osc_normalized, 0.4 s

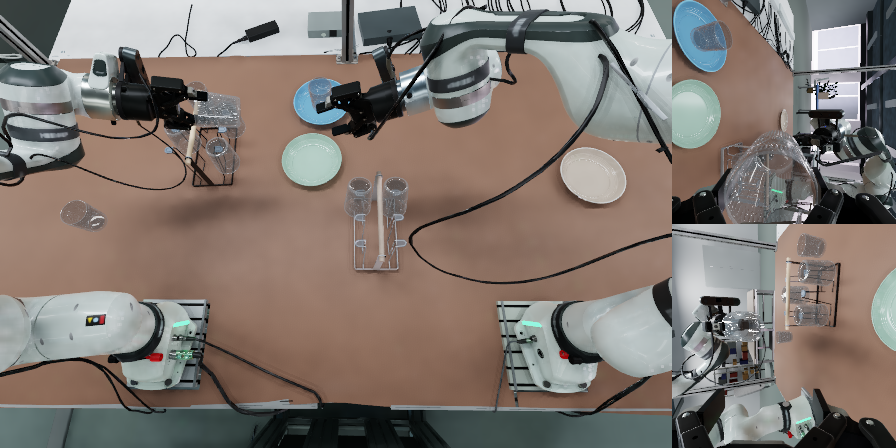R 438 68 340, -7 94 -34, 1 -34 -94, 88. L 472 335 349, 10 -94 -31, 1 -31 95, 79. Camera -10 29 936, 32 2 -95, 0 -100 -2

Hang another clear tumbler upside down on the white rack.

[0.013, 0.181, 0.005, 0.200, 0.012, -0.050, -0.99, -0.019, -0.250, 0.016, -0.218, -0.019, -0.083, 0.13]
